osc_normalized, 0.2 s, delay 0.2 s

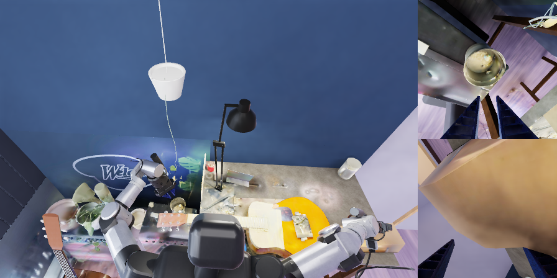R 329 -862 74, 20 -72 -66, 37 68 -63, 90. L 458 218 21, 2 -27 -96, 58 -78 23, 24. Camera -128 0 1157, 68 2 -73, 5 -100 3

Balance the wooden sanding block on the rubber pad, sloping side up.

[-0.123, -0.006, 0.005, 0.042, 0.040, 0.041, -0.76, 0.000, 0.000, 0.000, 0.000, 0.000, 0.000, 0.55]
